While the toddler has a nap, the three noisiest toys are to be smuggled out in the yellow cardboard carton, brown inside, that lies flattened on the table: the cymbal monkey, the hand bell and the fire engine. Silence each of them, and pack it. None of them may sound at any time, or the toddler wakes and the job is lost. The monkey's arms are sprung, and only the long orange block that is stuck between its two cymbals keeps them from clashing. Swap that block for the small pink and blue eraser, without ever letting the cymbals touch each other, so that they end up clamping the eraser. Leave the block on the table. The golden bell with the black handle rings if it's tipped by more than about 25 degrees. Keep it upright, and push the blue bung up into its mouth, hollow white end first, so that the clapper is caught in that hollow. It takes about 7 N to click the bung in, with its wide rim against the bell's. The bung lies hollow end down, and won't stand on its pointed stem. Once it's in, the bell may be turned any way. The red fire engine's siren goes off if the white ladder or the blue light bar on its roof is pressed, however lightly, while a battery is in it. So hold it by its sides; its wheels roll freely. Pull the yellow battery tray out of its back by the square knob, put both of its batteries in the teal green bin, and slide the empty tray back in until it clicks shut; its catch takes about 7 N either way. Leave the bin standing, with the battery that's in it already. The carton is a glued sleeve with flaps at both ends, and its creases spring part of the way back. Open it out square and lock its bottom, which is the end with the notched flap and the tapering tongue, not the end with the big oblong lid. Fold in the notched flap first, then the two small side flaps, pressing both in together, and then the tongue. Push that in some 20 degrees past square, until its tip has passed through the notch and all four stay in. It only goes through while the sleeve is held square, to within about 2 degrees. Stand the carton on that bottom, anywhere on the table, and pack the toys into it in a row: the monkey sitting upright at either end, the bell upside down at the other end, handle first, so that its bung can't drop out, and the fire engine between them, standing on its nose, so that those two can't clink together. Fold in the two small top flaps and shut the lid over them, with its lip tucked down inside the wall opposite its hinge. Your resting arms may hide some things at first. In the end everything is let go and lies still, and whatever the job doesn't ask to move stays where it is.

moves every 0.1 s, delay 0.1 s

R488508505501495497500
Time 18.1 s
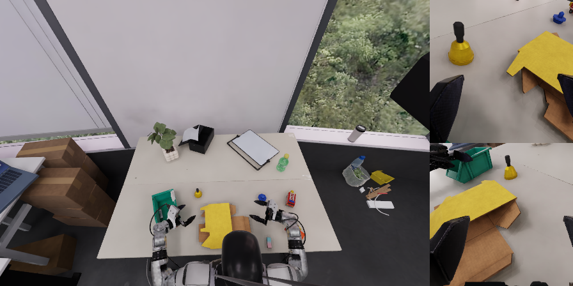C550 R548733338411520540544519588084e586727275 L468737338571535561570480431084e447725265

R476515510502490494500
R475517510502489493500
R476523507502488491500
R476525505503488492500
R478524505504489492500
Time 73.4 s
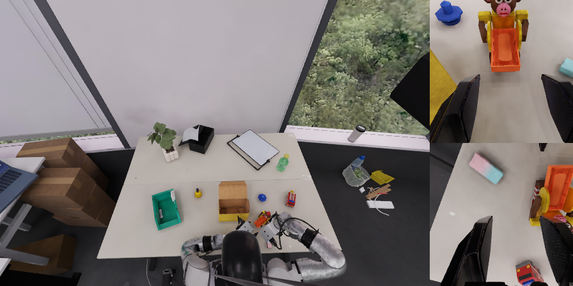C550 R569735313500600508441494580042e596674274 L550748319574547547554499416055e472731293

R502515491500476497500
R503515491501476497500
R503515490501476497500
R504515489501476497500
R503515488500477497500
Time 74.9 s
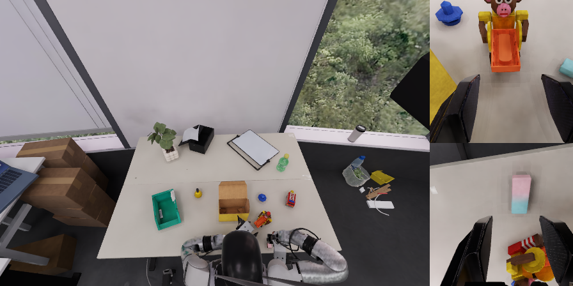C550 R570747303502599515400500509042e598677270 L550748319574547548554500416055e472731293

R498503492498497500500
R498503494
R499503494
R499503495
R499502495
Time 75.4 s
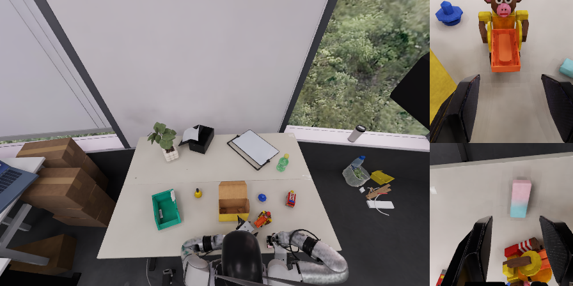C550 R570748302502599515400501505042e598678270 L550748319574547548554500416055e472731293

R499502496
R499501497
hold
hold
hold
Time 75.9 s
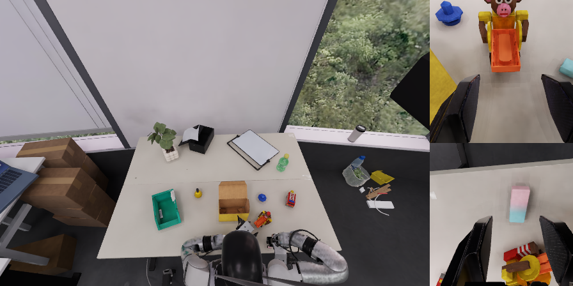C550 R570748300501599513400501504042e598678270 L550748319574547548554500416055e472731293

hold
R498508501500502500500
R497515501500504500500
R496516501500505500500
R497513503502504500492
R498511503502502500492
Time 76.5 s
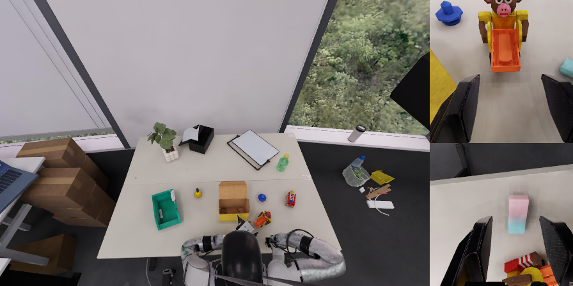C550 R569753300502599511400501508040e597678274 L550748319574547548554500416055e472731293

R499509502
R499508502e501507505
R499505501e502507502
R498503505
R498502509503499500500
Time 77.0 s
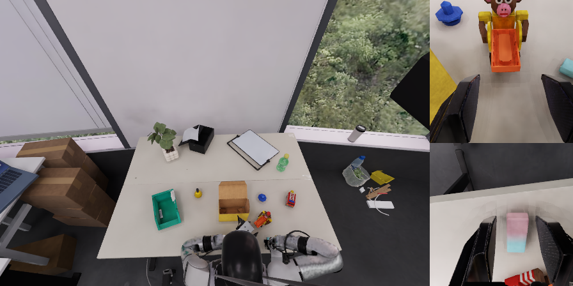C550 R568757299502599511401501510035e597680277 L550748319574547548554500416055e472731293

R500506505
R501504504501500500466
R501501504502500500466
R501500502501500500480
R501500501501500500482
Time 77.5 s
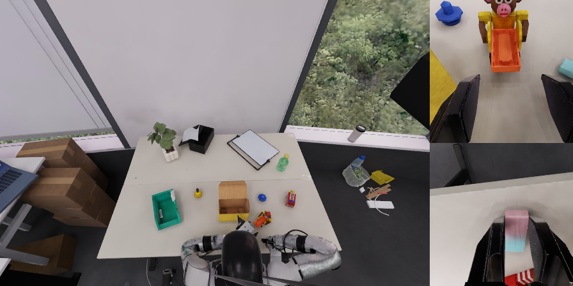C550 R568759300502599512400501509019e597680279 L550748319574547548554500416055e472731293

R501500501500500500482
R501500501500500500482
hold
hold
hold
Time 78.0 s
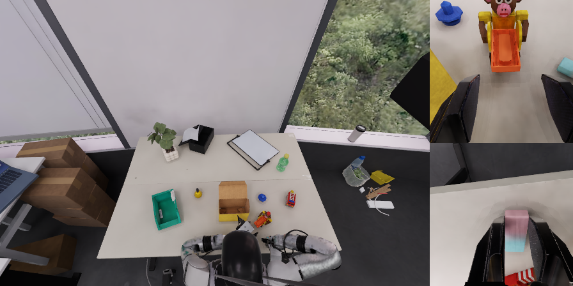C550 R568759301502599513400501509019e597680278 L550748319574547548554500416055e472731293

hold
R500485500
R500470500
R498473497
R496486497496504506490
R497495502494510512490
R498495508495515516490
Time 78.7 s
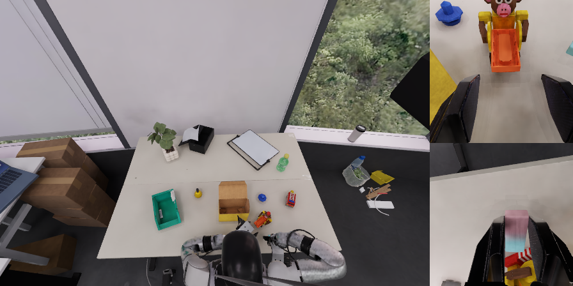C550 R569751301499599512401498512019e598678272 L550748319574547548554500416055e472732293

R498494510495516517490
R497492509495516517490 L505505505502499497500
R497491509496516517490 L509509510504497494500
R497490509496517518490 L511511512504497496495
R497489509496517518490 L510511511503499499494
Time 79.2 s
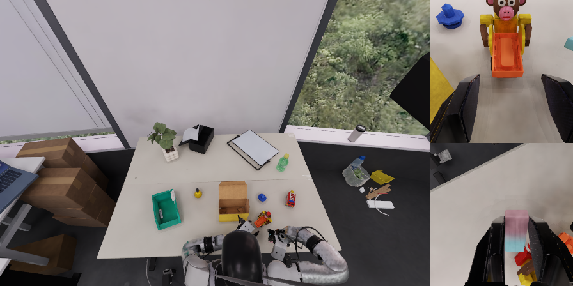C550 R569748304477597509410476536019e598678269 L552749321575543550556498417054e474732292

R498489508496517518490 L509509509501500500494
R498489507496516518490 L508508508
R497489507496516518490 L508506507501500500495
R497489508496517518490 L508506507
R497489509496517518490 L505504505
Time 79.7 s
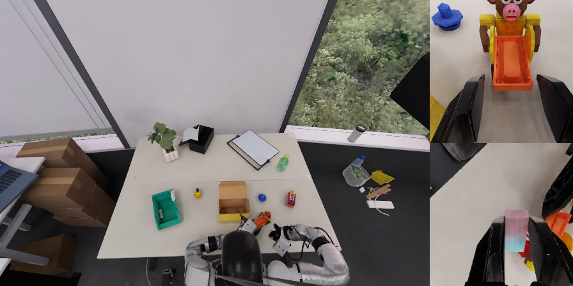C550 R568745307456589512430458558019e599679267 L557752325575542551556498417046e478733293

R497489509496517518490 L502503502
R498488509497517518490
R497488510497517518490
R497488510497517518490 L501500500501501501489
R498489510497518518490 L501501500501500501489
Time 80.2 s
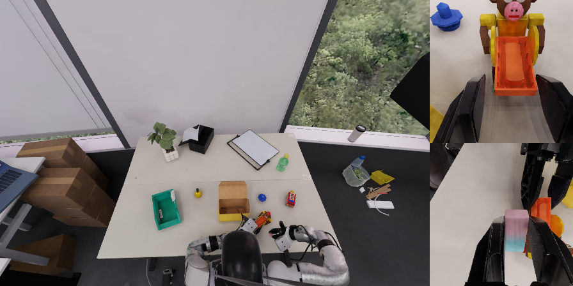C550 R568742309440578520456448573019e599680267 L557753326575542551557499418045e479733293

R498489510498518519490 L501501499500500501483
R498489510498518518490 L500501500500500501488
R499489509499517518490 L500501500500500500481
R499489510499518518490 L500501500500500500481
R500490509498518518490 L499501500500500500470
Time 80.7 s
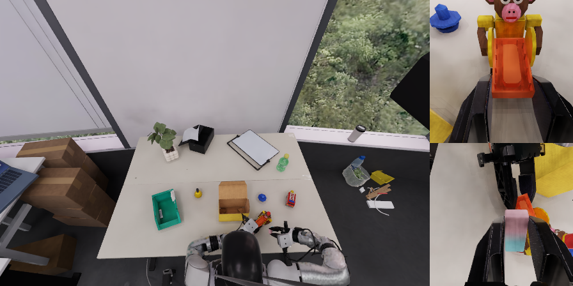C550 R567738312428560535494444582019e599680267 L558753325575542551556499417031e479733293

R500490510498518518490 L499501500500500500470
R500491509499518518490 L500501500500500500470
R501492509499518517490
R501493508499518517490
R501492508499518518490
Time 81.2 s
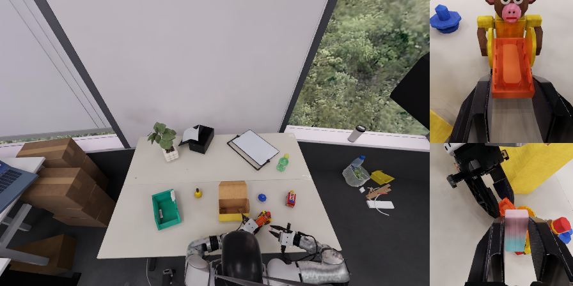C550 R567735315427543553529449581019e599682269 L558753326576541551556499417031e479733293

R501493507498517518490e502509501
R502494508498517518490e502510499
R501491513501517518490
R499486518504517518490
R500491514502515516490
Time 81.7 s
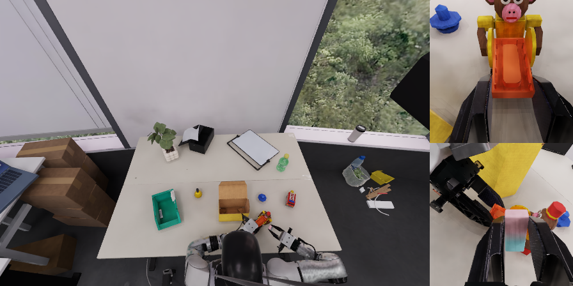C550 R567736316433530568557463573019e600686270 L558753326576541551556499417031e479733293

R502496511500514513490
R502498510499513512490
R502498507499509508490
R502498504500504504490
R502498502
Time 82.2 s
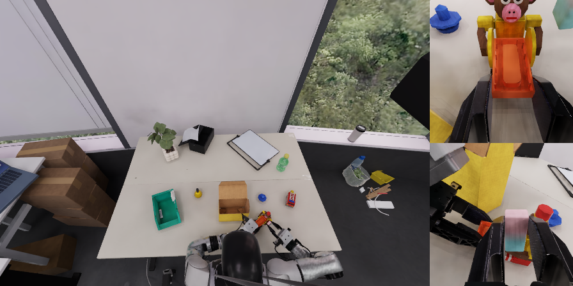C550 R566735321443517580576475560019e600690273 L558753326576541551556499417031e479733293

R502498501
R502499500
R502499500
R502500500
hold
